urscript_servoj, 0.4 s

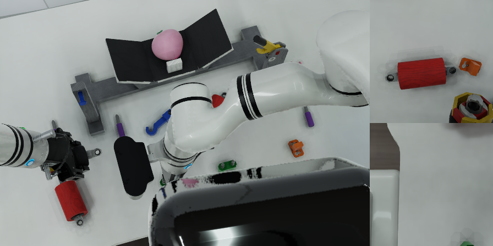R joints 77 116 -156 -64 -109 -59 -189, 249 46 30, 0 14 -99, 100 6 0, 16. L joints -22 -79 114 101 112 73 -312, 308 198 121, 14 -32 -94, 99 12 10, 42. Camera 16 71 922, 36 -9 -93, -24 -97 0
servoj([1.3490, 2.0273, -2.7189, -1.1230, -1.8946, -1.0258, -3.3010]) # right
rq_move(182) # right
servoj([-0.3787, -1.3870, 1.9872, 1.7652, 1.9577, 1.2656, -5.4427]) # left
rq_move(57) # left

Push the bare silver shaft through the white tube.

servoj([1.3402, 2.0349, -2.7254, -1.1101, -1.8984, -1.0167, -3.3104]) # right
rq_move(255) # right
rq_move(255) # left
